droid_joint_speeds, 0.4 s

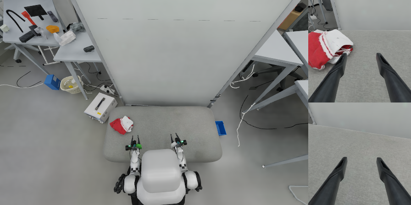R joints 0 -3 0 5 0 9 1, 321 -151 116, 97 16 -21, 17 -98 3, 41. L joints -1 3 0 3 -1 2 2, 322 186 127, 98 4 -18, 3 -100 -5, 41. Camera 72 14 1241, 46 -1 -89, -6 -100 -2

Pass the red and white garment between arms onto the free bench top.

[0.00, 0.00, 0.00, 0.00, 0.00, 0.00, 0.00, 0.00, -0.06, 0.01, 0.05, 0.07, -0.24, 0.05, -0.01, 0.00]
